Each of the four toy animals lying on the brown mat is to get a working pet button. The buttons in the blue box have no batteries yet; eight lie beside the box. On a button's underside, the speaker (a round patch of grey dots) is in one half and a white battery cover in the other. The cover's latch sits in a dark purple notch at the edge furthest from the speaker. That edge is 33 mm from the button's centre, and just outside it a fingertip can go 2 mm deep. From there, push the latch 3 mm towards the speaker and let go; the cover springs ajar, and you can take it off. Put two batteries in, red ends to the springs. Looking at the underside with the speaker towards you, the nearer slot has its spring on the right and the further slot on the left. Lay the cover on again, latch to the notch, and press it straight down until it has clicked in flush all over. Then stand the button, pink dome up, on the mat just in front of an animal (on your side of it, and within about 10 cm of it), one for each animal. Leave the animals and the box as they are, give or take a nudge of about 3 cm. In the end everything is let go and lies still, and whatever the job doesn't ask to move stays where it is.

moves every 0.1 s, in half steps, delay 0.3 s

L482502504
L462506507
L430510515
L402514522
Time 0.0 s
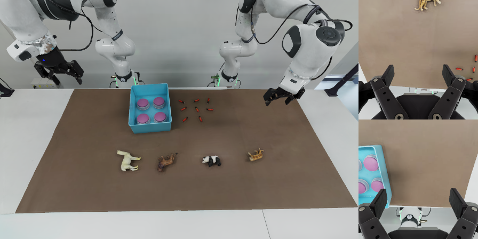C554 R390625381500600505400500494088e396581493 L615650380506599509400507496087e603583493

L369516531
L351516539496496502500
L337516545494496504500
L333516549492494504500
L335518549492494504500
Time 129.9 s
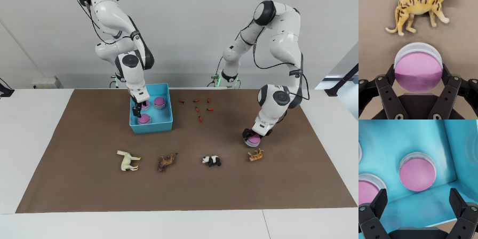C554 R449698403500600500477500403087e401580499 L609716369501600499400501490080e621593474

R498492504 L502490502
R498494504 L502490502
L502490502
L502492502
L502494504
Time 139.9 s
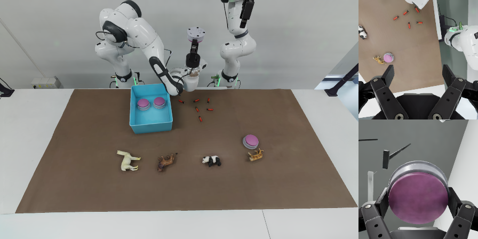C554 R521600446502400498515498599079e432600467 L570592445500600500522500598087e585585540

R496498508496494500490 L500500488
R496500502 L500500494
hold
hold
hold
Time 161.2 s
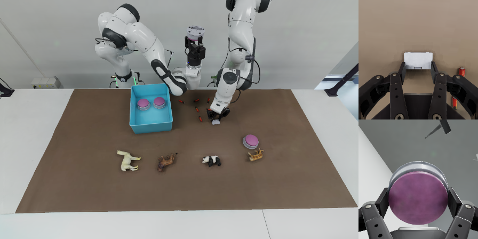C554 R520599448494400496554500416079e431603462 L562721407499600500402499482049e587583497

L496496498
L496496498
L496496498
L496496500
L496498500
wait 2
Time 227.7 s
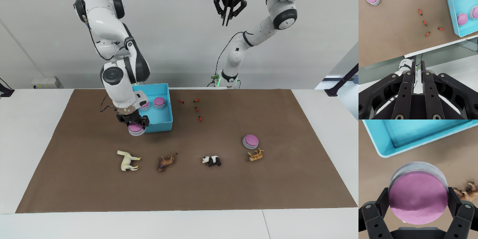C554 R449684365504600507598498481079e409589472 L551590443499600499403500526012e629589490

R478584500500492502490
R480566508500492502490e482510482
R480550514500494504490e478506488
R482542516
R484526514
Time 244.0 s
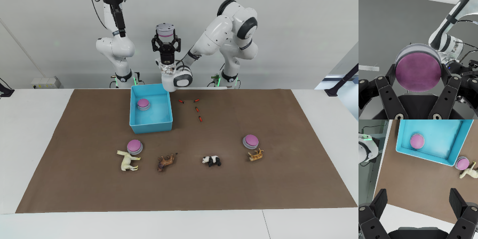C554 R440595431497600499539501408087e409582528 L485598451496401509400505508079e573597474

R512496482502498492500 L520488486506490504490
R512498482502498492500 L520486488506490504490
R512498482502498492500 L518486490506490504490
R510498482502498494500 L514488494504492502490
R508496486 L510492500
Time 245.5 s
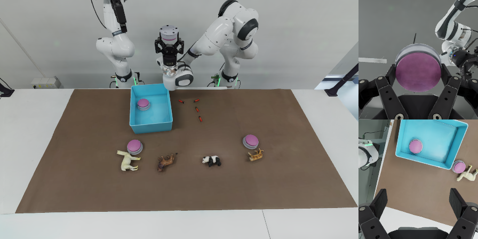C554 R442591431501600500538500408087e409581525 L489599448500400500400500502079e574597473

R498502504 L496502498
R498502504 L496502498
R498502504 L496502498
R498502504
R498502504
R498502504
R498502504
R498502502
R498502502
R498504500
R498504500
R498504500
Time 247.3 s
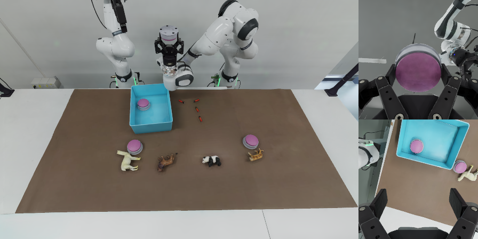C554 R442592432501600500538500408087e410582526 L489599448499400500400501502079e574597473

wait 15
R500498502e496500500
R504494504e490498500
R508490508498498498500e478496498
R514484512e464494493
R518482514e452492487
R524482512500500498500e444490477
R532486507e443490463
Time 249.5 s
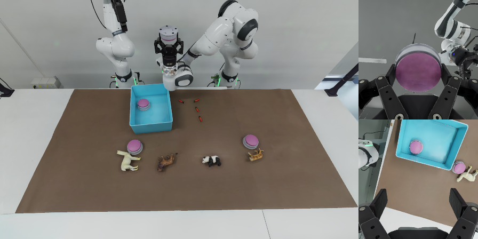C554 R443591432502600500539499408087e408581526 L489599447499400500400501502079e574598473

R538490499e445488447
R546496491e453488433
R554500487e466488423
R560502485504502504500e478490420
R564500485504502506500e492492418
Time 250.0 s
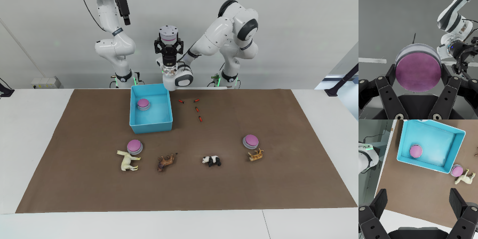C554 R446588437504600498540496408087e398581526 L489599447499400500400501502079e574598473

R564500487504504508500e504492422
R560498487502504508500e513494428
R552498487500504508500e521494438
R542496487500504508500e525496450
R530492487500504506500e527496463
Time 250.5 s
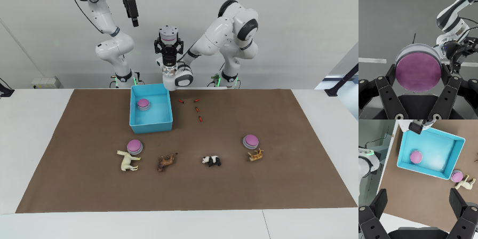C554 R454590438504600500540498408087e390580518 L489599447499400500400501502079e574598473

R522490486500504506500
R518490486498504506500
R518490486498504506500
R518492486500504506500
R518492488500502506500
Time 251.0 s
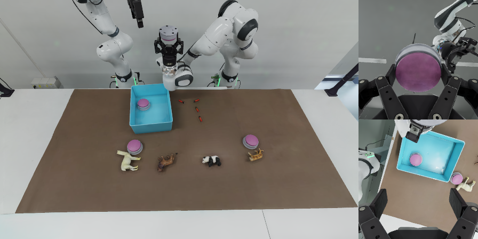C554 R458590438503600500540499408087e390579513 L489599447499400500400501502079e574598473

R512492492
R506490496
R500490500
R496492504
R494496504
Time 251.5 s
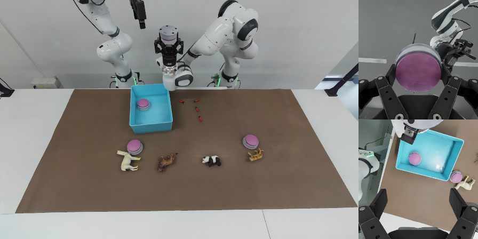C554 R460590436500600500539500408087e393579511 L489599448499400500400501502079e574598473

R494500504
R494502504
R494504504
R496504504
R496504504
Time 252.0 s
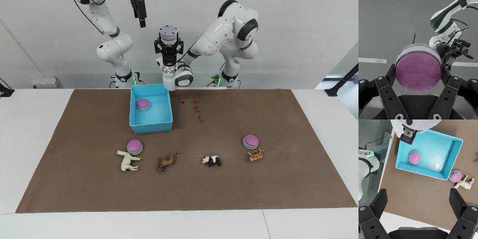C554 R460589436500600500538500408087e394579510 L489599448499400500400501502079e574598473

R496504504
R496504504
R496504504
R496504504
R496504502
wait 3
R502500496
R504500496
R504500496
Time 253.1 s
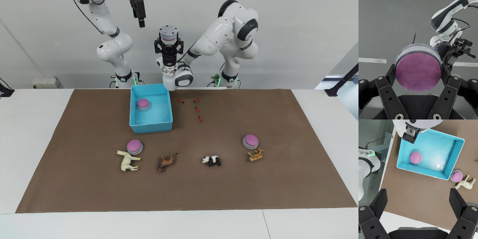C554 R459589437500600500539500408087e393579510 L489599448499400500400501502079e574598473

R502500496
hold
R520502504 L502500500500478500490
R538504511 L502500500500458500490
R572510523504500502500 L500500500500420500490
R601514534508500502500 L500500500500392500490
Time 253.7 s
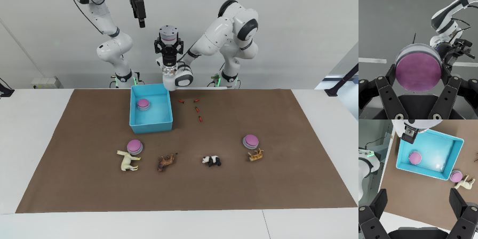C554 R460589436500600500539500408087e393579510 L489599448499400500400501501079e574598473

R621518538510502502500 L498498502500374500490e494494512
R631518537512502502500 L496494502500366500490e496492514
R621516526512502502500 L498490500500362500490
R610512520512502500500 L498490500502360500490
R590514514510502498500 L498490500502360500490
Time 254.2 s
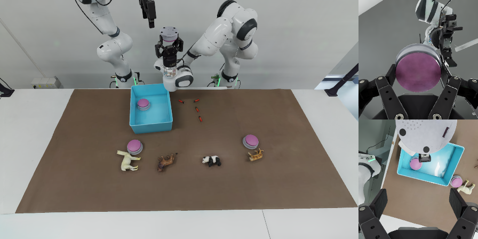C554 R470592442499600501539501408087e396579509 L489600447500400500416500446079e573598473

R574516512508502498500 L498488504500360498490e498488520
R558516509506500498500 L498486506500360498490e502488518
R548516511 L502486502500358498490
R538510511506502498500 L502488500500358498490
R530508511506502498500 L502488500500360498490
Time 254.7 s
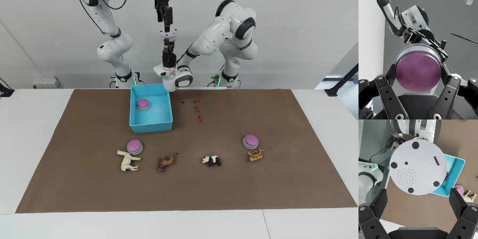C554 R485597444497600504539504408087e403579505 L489601447500400499490501400079e571598475

R526504511506502498500 L502488502500360498490e502488520
R524504510506502498500 L502486506500360500490e504488520
R524504510506502498500 L504486504500358500490
R524504510506502498500 L504488502500358500490
R520502506 L504488502502360500490
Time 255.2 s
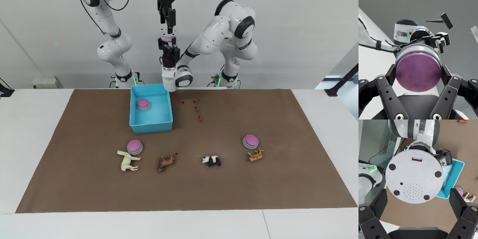C554 R487599444497600504539504408087e405579504 L488601447500400500573500432079e570597476

R516500502 L504486504502360500490e500486522
R510496500 L504486506500360500490e504486520
R506494498 L506486504500358500490
R502492498 L506486502500380498490
R500494500 L506488502500402498490
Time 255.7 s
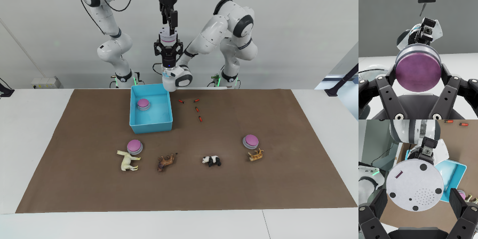C554 R489600446498600506538506408087e406580504 L488601447500400500599500516079e569597477

R498496502 L506486502502438500490e508488514
R496498502 L506486504502464500490e510490510
R496500502 L506488502502482500490
R496502502 L506488502500492498490
R496502502 L506490502
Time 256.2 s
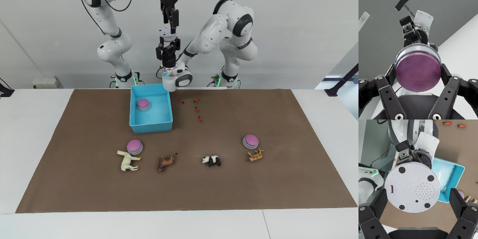C554 R491599445499600506538506408087e406580503 L488600447500400501568501573079e568597478

L504490504
L504492506
L502494506
L500496504
hold
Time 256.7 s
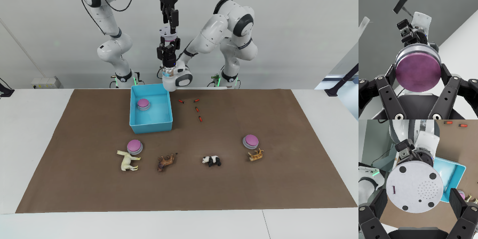C554 R490599446498600506538506408087e407580503 L489600447501400501565501576079e569597478

hold
hold
L498500496
hold
hold
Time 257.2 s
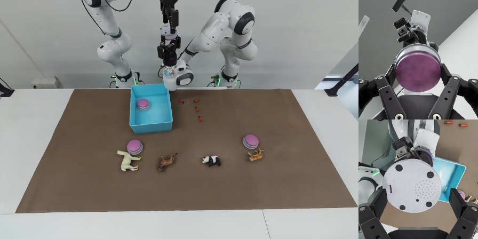C554 R490599446498600506538506408087e407580503 L489599448499400501564500577079e570595479

hold
hold
hold
R498508502498500498500
R498516504
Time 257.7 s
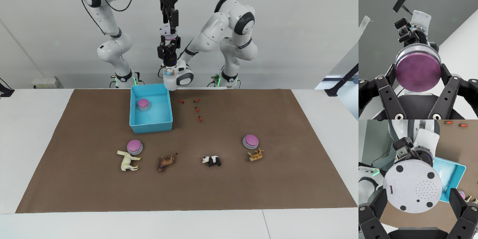C554 R490599446498600506538506408087e406580503 L489599448499400501564500577079e570595480

R498520506
R496526508496498496500
R496522508
R494516508
R492510510
R492508508
R492508508
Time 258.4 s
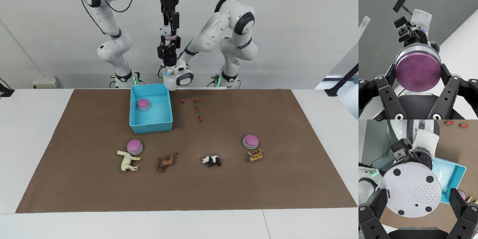C554 R491601446498600506538507408087e406580503 L489599448499400501564500577079e570595480

R494508506
R492510508
R492510506
R494510504500500502481
R498508498500500502481
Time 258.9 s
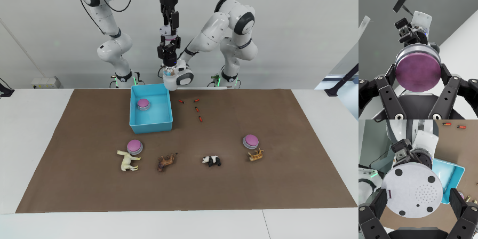C554 R491601446500600505539505408087e404579505 L489599447499400500564500577079e570595480

R502504496500500502483
R500506502
R500504500502500504515
R500502500502500504515
R500488502502500504515
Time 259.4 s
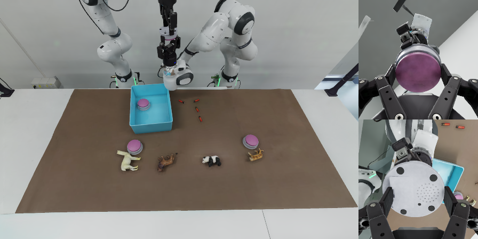C554 R490601447501600504539503408073e402579507 L489599448499400500565500576079e570595480

R500470500
R496456508498500502500 L502506500
R494444516494500500500 L502508500
R489442526492500498500 L502508500
R483446532490502498500 L502508500
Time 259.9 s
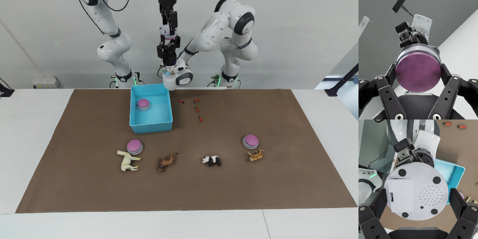C554 R489601447501600504539503408087e402579507 L489598447500400501564501577079e570595480

R484458524492526500479 L502506500
R486470512494548502479 L502506500
R488484500498588504480 L502504502
R490492490500618506500
R490494486502638506500
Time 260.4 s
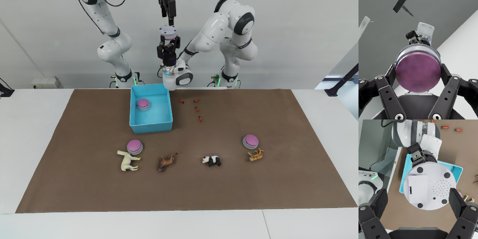C554 R488594453504600501535499406078e400579509 L489599447500400500564500577079e570596479

R492494484502644504500
R494494484502648504500
R494492486504650502500
R494492488504628502500
R496492490504604502500
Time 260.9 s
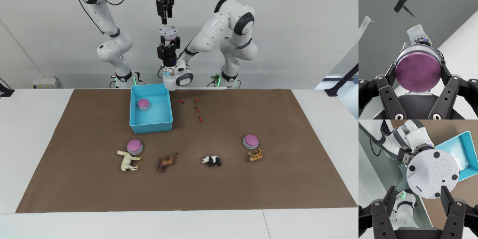C554 R488593454504600498459500409066e399579510 L489599447499400500564499577079e570596479

R496492492504566502500
R498490492504536502500
R498490492504516500500
R498490494504508500500
R500490494504506500500
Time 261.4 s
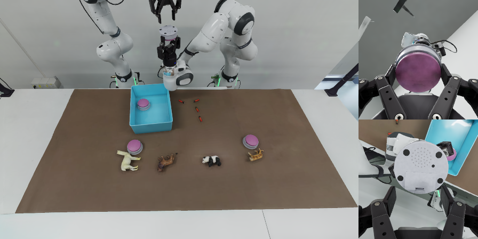C554 R487593453502600497410500456066e400579511 L489599447499400500564500577079e570596479

R500490496504506500500
R502490496
R504490496
R506492496
R508496496
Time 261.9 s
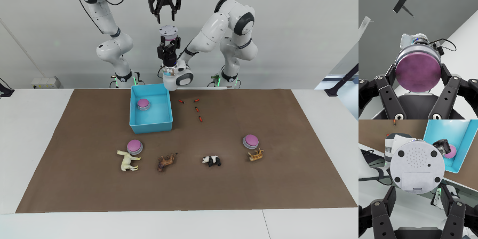C554 R486593453502600498408500461066e400579511 L489599447500400500564500577079e570596479

R508498496
R506500496
hold
hold
hold
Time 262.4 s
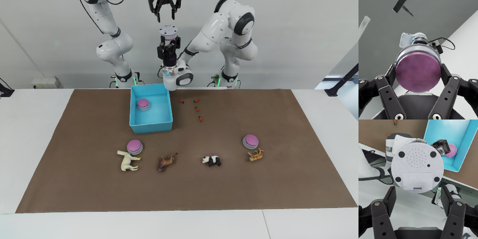C554 R487592452502600499408501461066e402579510 L489599447500400500564500576079e570596479

R498500504
R498500504
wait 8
R494512506498500500500
R492522510496500498500
R492530510494500498500
R494536510492500496500
R494536506492500496500
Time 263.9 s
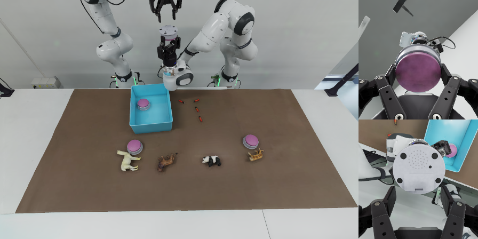C554 R487592452501600499408501461066e402579510 L489599447499400500564500576079e570596479

R496536504492500496500
R496532500494500496500
R498530498494500496500
R498522496494500498500
R498516496
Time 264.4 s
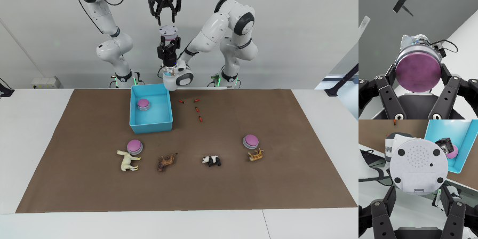C554 R487596454502600497408501461066e398579513 L489599447499400500564500576079e570596479

R500510496
R500508496
R500508496
R498508496
R496506496
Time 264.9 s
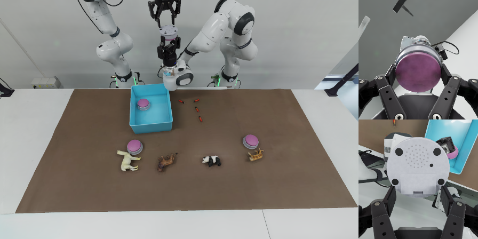C554 R486599454503600496408501461066e396579515 L489599447500400500564500576079e570596479

R496502496
R496500496
R498498496
R500498494500500500478
R500500496500500500478
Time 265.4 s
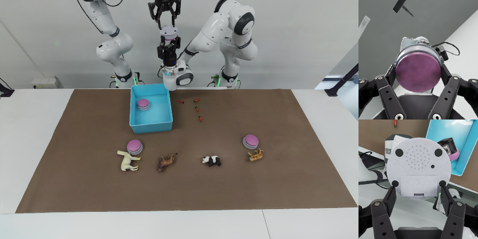C554 R486600454504600495408502461066e395579517 L489599447500400501564500577079e570596479

R500500496500500500479
R498502496500500500495
R500502496500500500495
R500502496500500500495
R500502496
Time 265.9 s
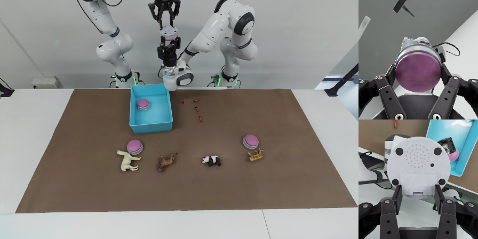C554 R486599454504600494408502461049e395579517 L489599447499400500564500577079e570596479

R500502496
R500502496
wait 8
R500486498502500502481
R498470498
R504446484
R511422466 Le514506478
R530428421 L510502512e520502480
R551440375502504500490 L518508522
R565496357506504500490 L527514529506498498490
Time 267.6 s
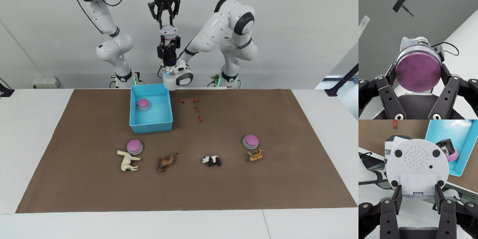C554 R486598454504600494408501461049e396579515 L489598448500400501565501576079e570595480

R573542351508506502490 L537516543506498498490
R569590367508506502490 L539512551e528484509
R560614387508506502490 L539508551e534482511
R550626407506506500490 L537506539
R538632419504506500490 L535506529
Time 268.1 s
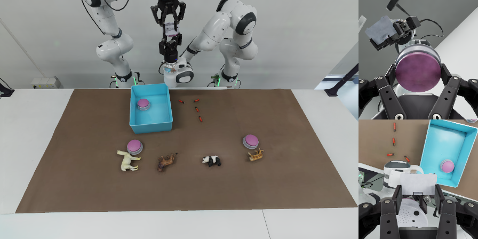C554 R493597432503600493406501467049e408580502 L492598456502400501565502576079e572594479

R531636427504506500490 L526506515
R529638429504508500490 L518504506e520496494
R531642427504508498490 L512504496e520500484
R536644423504510498490 L510504488
R538644421504510498490 L504508480
